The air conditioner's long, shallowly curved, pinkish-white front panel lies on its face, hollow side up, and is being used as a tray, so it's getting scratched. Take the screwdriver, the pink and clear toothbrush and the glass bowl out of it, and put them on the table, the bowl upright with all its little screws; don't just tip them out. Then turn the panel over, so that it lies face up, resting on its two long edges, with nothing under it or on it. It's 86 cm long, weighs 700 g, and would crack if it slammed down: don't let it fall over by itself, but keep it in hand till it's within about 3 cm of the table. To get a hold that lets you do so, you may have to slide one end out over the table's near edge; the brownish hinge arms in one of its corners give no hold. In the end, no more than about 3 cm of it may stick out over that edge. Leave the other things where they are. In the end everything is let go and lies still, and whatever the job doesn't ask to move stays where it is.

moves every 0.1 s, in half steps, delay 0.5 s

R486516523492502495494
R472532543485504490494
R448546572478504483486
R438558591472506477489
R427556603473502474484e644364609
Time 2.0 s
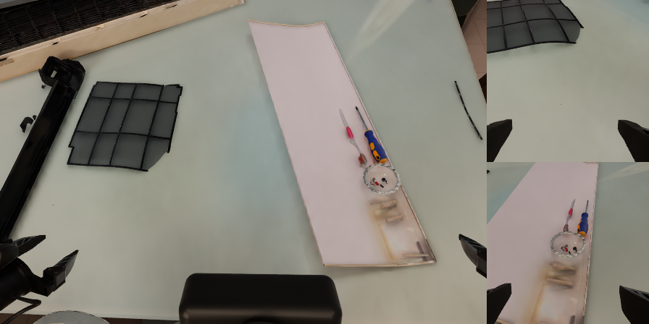C557 R607654312472559576594500535080e594644199 L408687319536557574591497458080e439669217

R424584602460504473489e651340668
R409606609451504469484e637334745
R404618619445508463489e604320814
R399626627440510459484e547308870
R390638627435510455489e474318900
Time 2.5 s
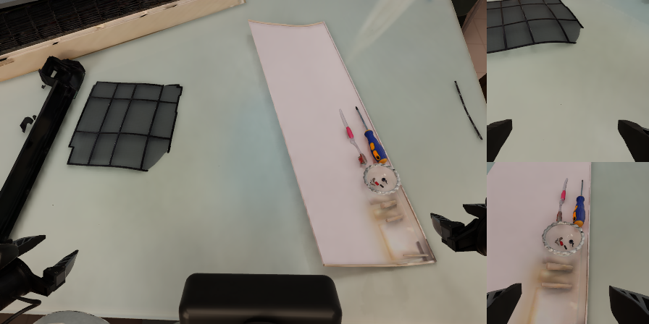C557 R600662326484570569596495528062e605639210 L408687319536557574591497458080e439669217

R406620611442508455489e423350858
R422598599452508456494e386384806
R443566568469504465500e399426711
R461534540484498477500e429462618
R478510513495494491500
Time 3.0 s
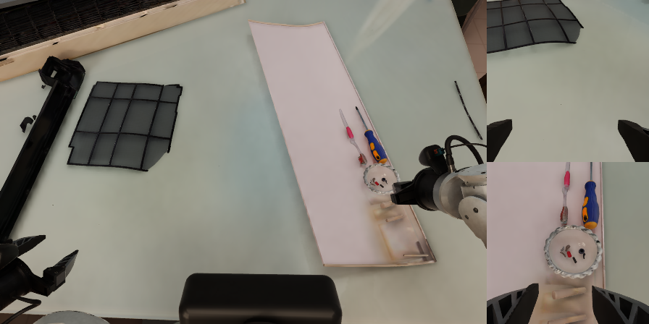C557 R587676347494585553597491525037e624614244 L408687319536557574591497458080e439669217

R497504499
R499504498
R501504497
hold
hold
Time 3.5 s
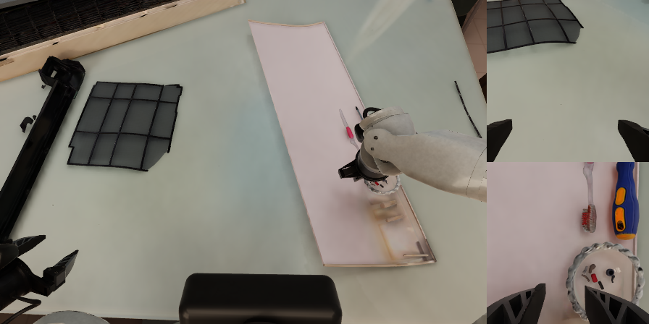C557 R576690362514594531594478524029e612596289 L408687319536557574591497458080e439669217

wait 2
R508512498
R514524496
R517544501
R517556508
R511548507e481498523
R506534506e480488524
R502516515
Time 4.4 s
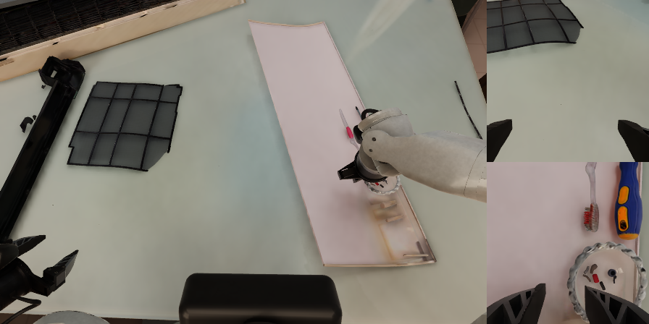C557 R576692362514594531594478525029e612597289 L408687319536557574591497458080e439669217

R500514516
R501512506502500499472
R500506500500500500472
R498500501500500500486
R498500501500500500494
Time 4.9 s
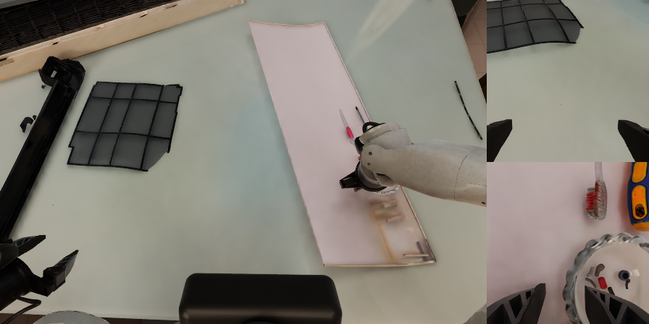C557 R580702363514594530594478524029e610598292 L408687319536557574591497458080e439669217

R498500501500500500494
R498500501500500500494
hold
hold
hold
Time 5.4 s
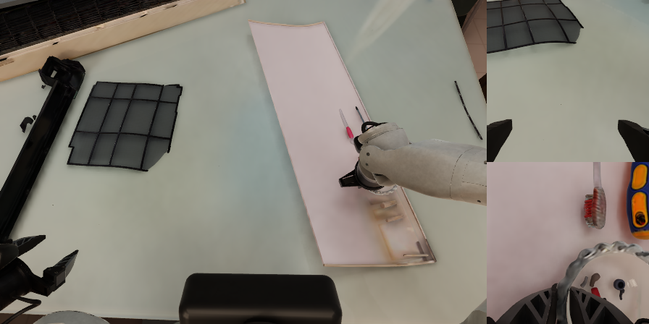C557 R580704364515594531594477524007e609599294 L408687319536557574591497458080e439669217

hold
R499482498
R500462500
R499430505
R496408509
R467408508504498500494
R443418506504496500494e479448504
R415448503504492500494e460452527
R403468505505492497494
R393484497502492499494
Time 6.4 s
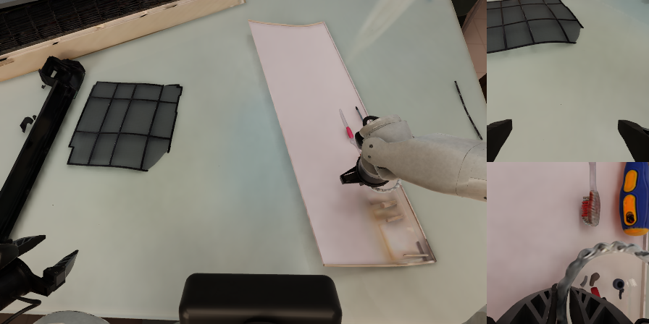C557 R579696363515595528594478525007e609595292 L408687319536557574591497458080e439669217

R392490495502490499494
R393496493501490497494
R393496493501492497494
R391496494501492497494
R391496494502492499494
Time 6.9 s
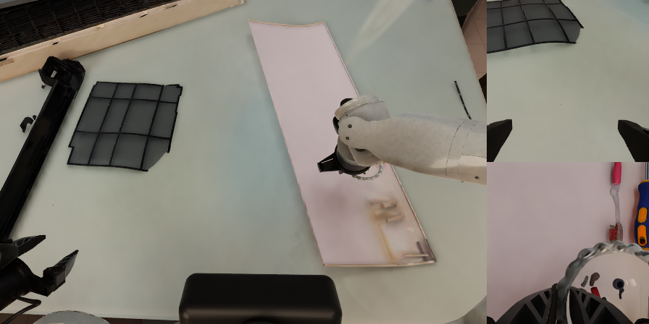C557 R561683362513594530594478526007e602586296 L408687319536557574591497458080e439669217

R391496494502492499494
R393496493501492497494
R390496492501490497494
R390496492502490499494e422520526
R392496491502492499494e423526523
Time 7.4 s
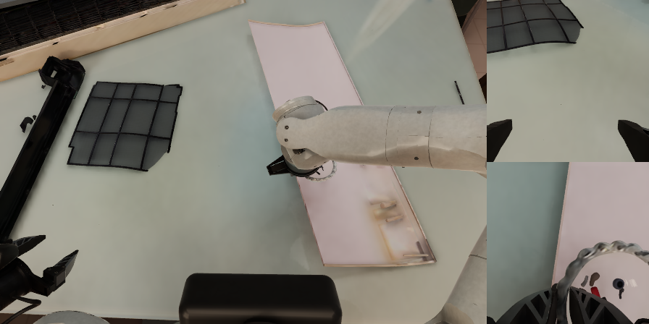C557 R534682360512594531592478531007e585583307 L408687319536557574591497458080e439669217

R392502488500494500494
R399516491500494500494
R406530492500494500494
R435556493
R458572493
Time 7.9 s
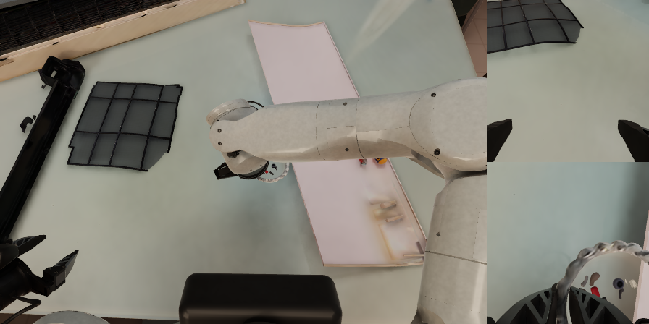C557 R507680358510594532590477537007e566585315 L408687319536557574591497458080e439669217

R484582496
R493580497
R499564498
R499548498
R498530501e479500496
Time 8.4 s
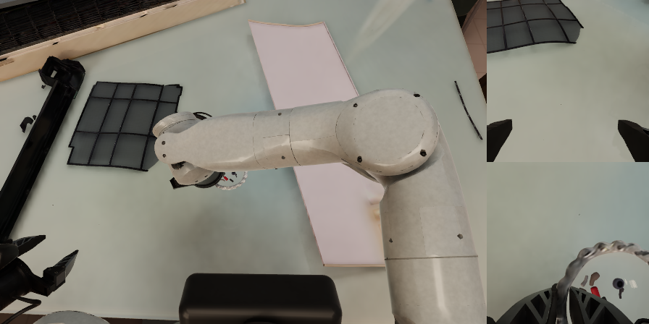C557 R486688357509594533589478539007e548593318 L408687319536557574591497458080e439669217

R501522502e478492495
R500502507503498498520
R500496504502498499520
R502496503502498499515
R502496503
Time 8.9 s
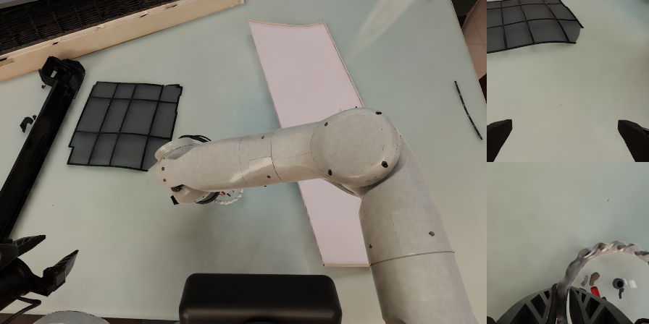C557 R485705356509595531589478540007e543602319 L408687319536557574591497458080e439669217

R500496504
R501496506
R500496504
hold
hold
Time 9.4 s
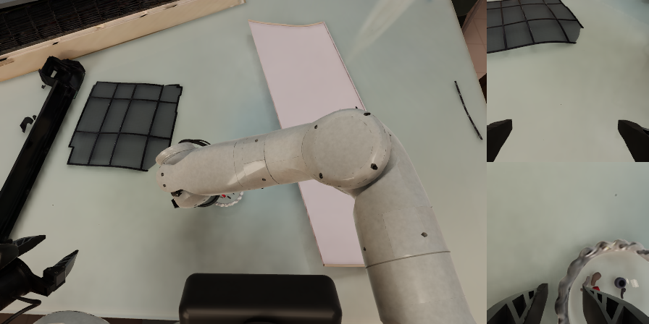C557 R485706356509594532589478540025e540602318 L408687319536557574591497458080e439669217

hold
hold
R498476492
R496454486
R501416486
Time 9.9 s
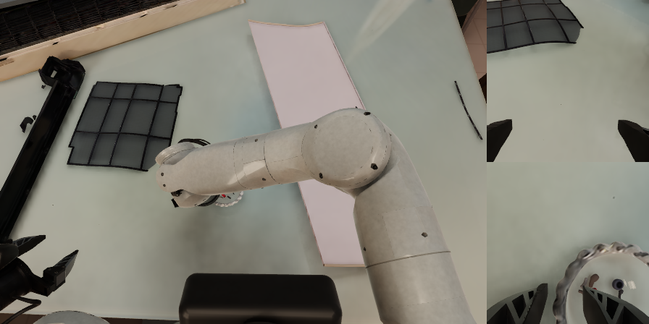C557 R485706356509594533589477541026e541600318 L408687319536557574591497458080e439669217

R508388490
R554412516503504505500
R603454538505508509500e618472498
R634486547503512510505e635494495
R633502546502512511505
R634508543501512509506
R634506543501512509500
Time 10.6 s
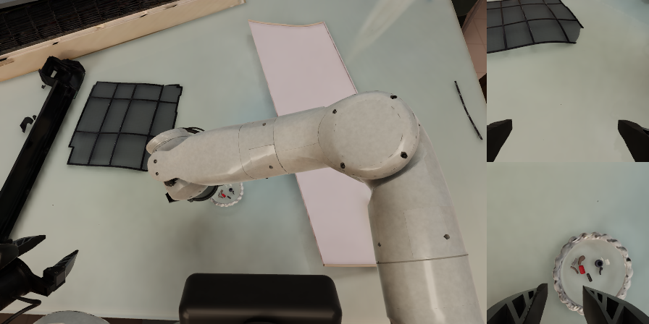C557 R485690353509594532588478542026e546591317 L408687319536557574591497458080e439669217

R634506543502512511505
R631508542502512511500
R631508542502512511500
R631508542503512510500
R634508543503512510505
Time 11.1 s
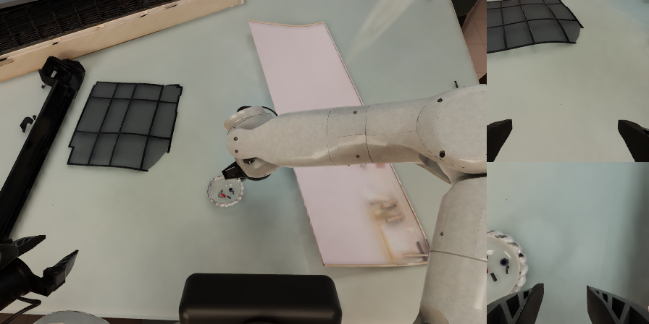C557 R515687363504594535592483536032e574588314 L408687319536557574591497458080e439669217

R633508541501512509505
R634508540501512509506
R633510541503512510500
R633514538502512508500
R632516537501512509500
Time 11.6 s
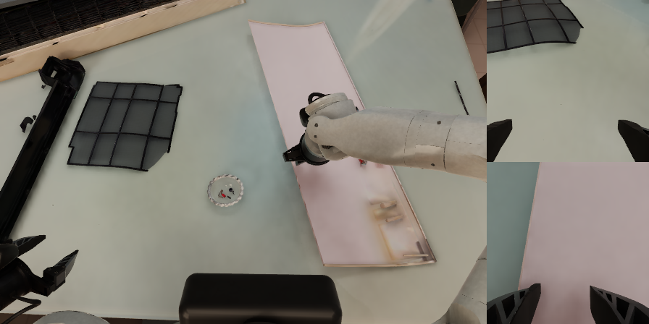C557 R546689374498593537595490529037e595591304 L408687319536557574591497458080e439669217

R606512529501510506500
R584512519500508504500
R539510507e498500504
R519508500e495494503
hold
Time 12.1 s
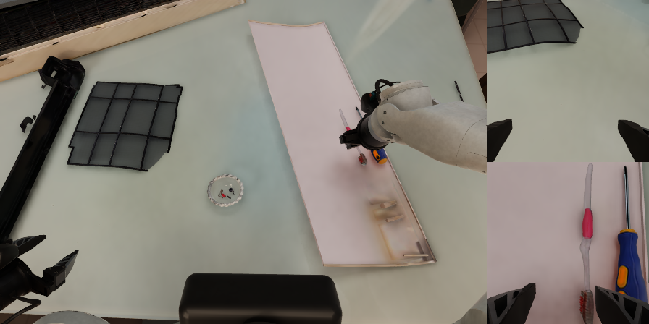C557 R578691386493592539597497522044e606595296 L408687319536557574591497458080e439669217

R496496505
hold
hold
R499514505
R499526510
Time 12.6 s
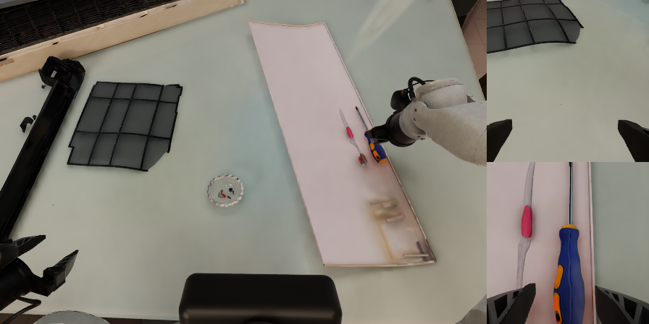C557 R592693389493592539598500518044e607597296 L408687319536557574591497458080e439669217

R500548512
R499562514499502498500
R497556511
R494542506e472510527
R495530508e472504524
R496524509
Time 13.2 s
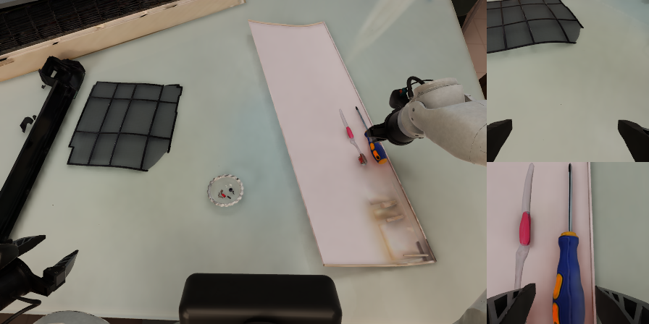C557 R592695391492591541598500518044e606598297 L408687319536557574591497458080e439669217

R494514509500498500460
R496512498498500501460
R499506498498500501470
R501504497498500501477
R501504497500500500477
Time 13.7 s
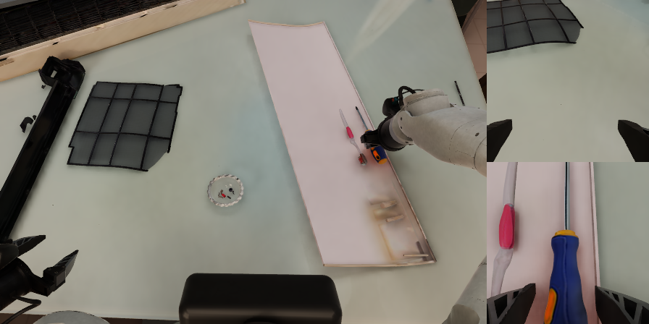C557 R592705394494591541599499517044e600602303 L408687319536557574591497458080e439669217

R500504496500500500477
R498504497
R500504496
R500504496
R500504496
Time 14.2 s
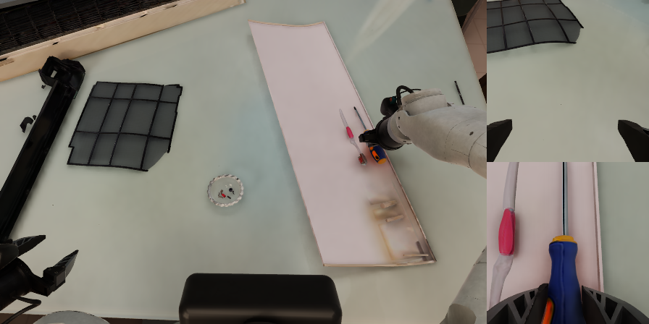C557 R591706395493591540599500517024e599603304 L408687319536557574591497458080e439669217

R501504497
R499504498
R499504498
R501504497
R501504497
R501484497
R499464498
R498430504
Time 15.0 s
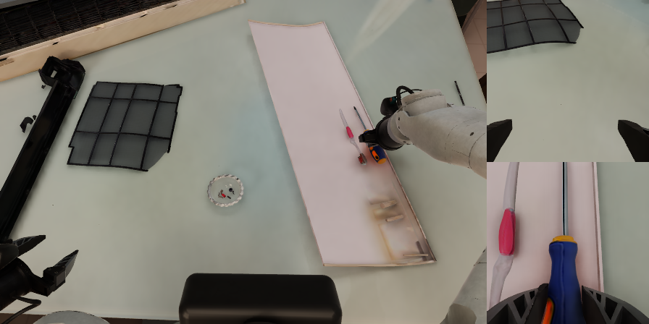C557 R591706395493591541599500517024e599603304 L408687319536557574591497458080e439669217

R497402511
R464402515
R432412515504498500490e488448496
R393442513503494501490e472462512
R375464513504492500490
R364482508503492501490
R366486507502494499490
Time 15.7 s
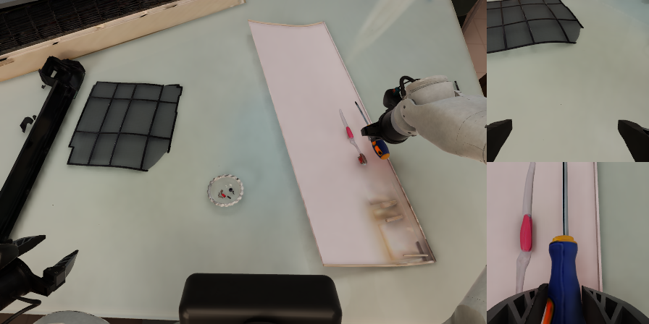C557 R589695393493592538599500517024e600597302 L408687319536557574591497458080e439669217

R364488508502492499490
R362494504502492499490
R365494505502494499490
R362494504502492499490
R363492506502492499490
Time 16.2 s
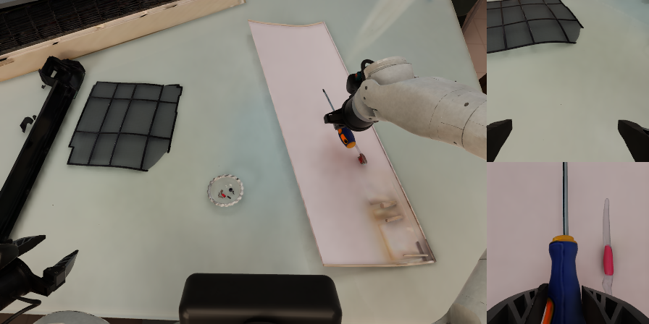C557 R563686394491592539598501520024e593590305 L408687319536557574591497458080e439669217

R362492504502494499490
R362494504502494499490
R361494502503492501490
R372512501502494499490
R383528501500494500490
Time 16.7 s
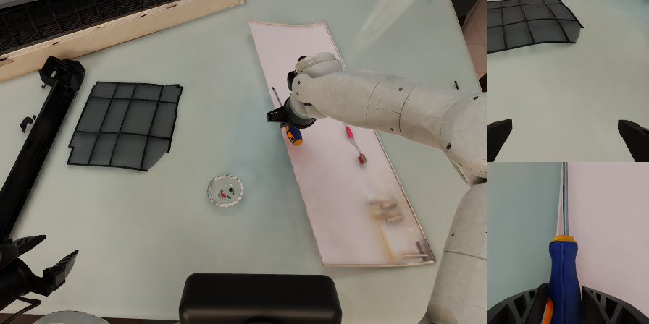C557 R530684395490592539597500525024e577590313 L408687319536557574591497458080e439669217

R417556499
R447574497
R478582499e453544500
R489580497e461538498
R494558501
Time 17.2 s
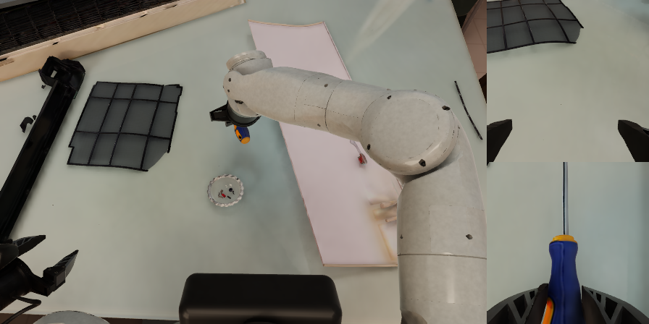C557 R498685396488591539596500528024e556595319 L408687319536557574591497458080e439669217

R494544501
R497528502
R497520502
R498506504502500499523e485496498
R499498505502500499523e486490497
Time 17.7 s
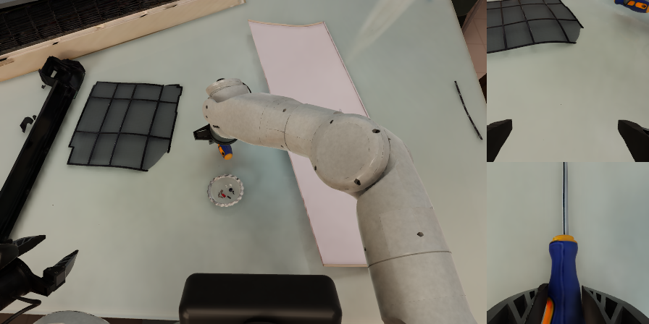C557 R490703395488592538595501530024e543606319 L408687319536557574591497458080e439669217

R500500500500500500518
R500500500500500500500
hold
R503498505
R500496504
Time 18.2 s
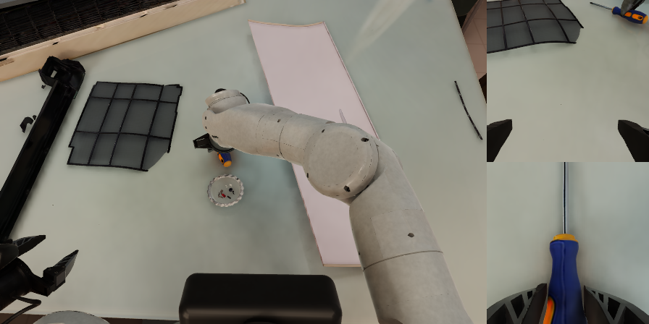C557 R490709394488592537595501530035e542611319 L408687319536557574591497458080e439669217

R500496504
R505474497
R507450489
R509402492
R511370495
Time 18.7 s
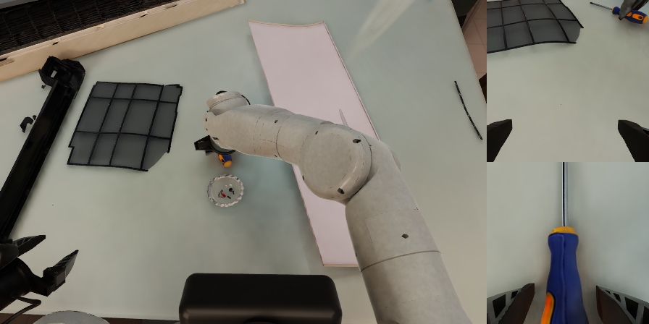C557 R490710394488592536595501530045e541609319 L408687319536557574591497458080e439669217

R555382509509504499500
R596412516512506500500
R630458522511508498500e605460488
R638486526512508500500e604484486
R641508520510510501493
R641510520509510499493
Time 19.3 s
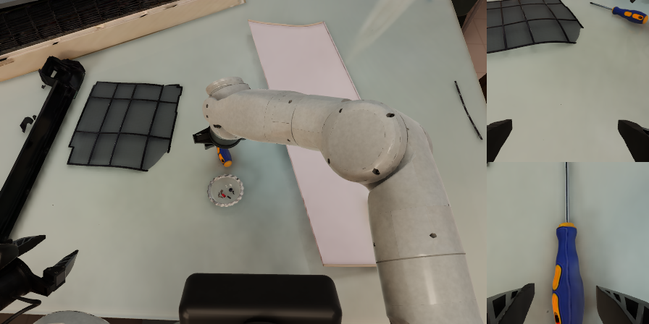C557 R492694389487593535595501530045e548596318 L408687319536557574591497458080e439669217

R639506521511510498494
R638506519512508500500
R637506517512508500500
R641506520511510498500
R638506519509510499494e572520468
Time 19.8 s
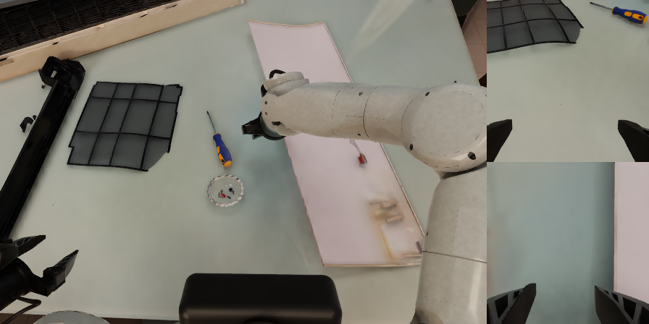C557 R522689392491589544597498526041e570587315 L408687319536557574591497458080e439669217

R639508521512510500494e571526466
R613512513508510502495
R589510507504508500500
R542500507
R518498506
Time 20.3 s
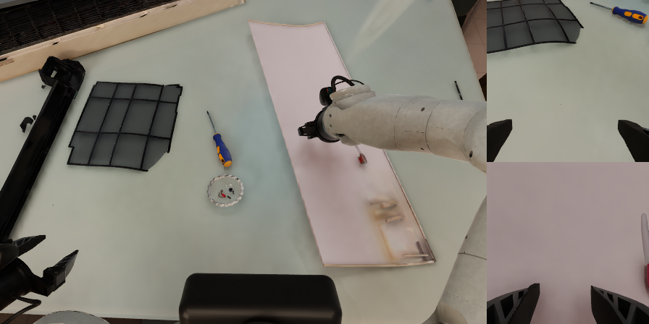C557 R556693396495585552598494520036e586588309 L408687319536557574591497458080e439669217

R502496503
R500496504
R500496504
R500496504
R500496504
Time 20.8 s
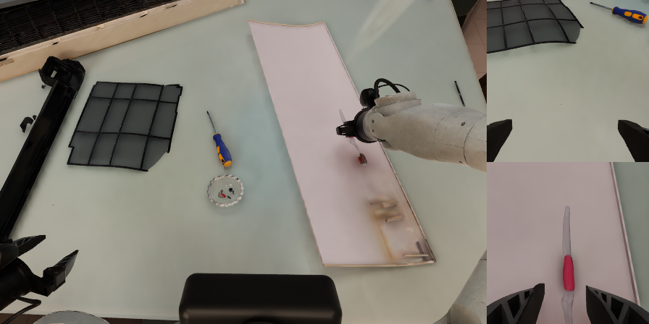C557 R577695398497583556599493515030e596592304 L408687319536557574591497458080e439669217

R501496502
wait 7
R501512509
R502524515
R499546522500502500500
R498558527
R495552519
R493540511
R492530510
R493528511e469514519
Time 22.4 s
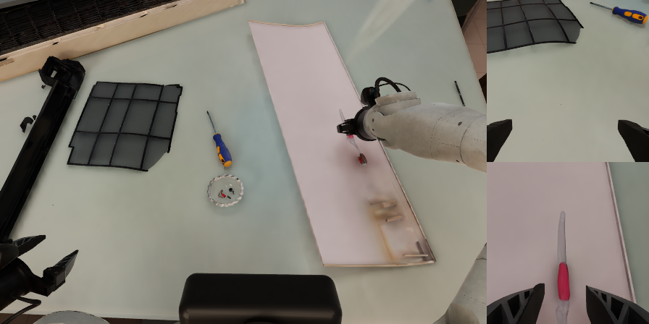C557 R578696401498582557599493514030e595594306 L408687319536557574591497458080e439669217

R494520506498500501470e476506515
R494508501499500498470
R495504499498500501484
R495504499498500501491
R496504498498500501491
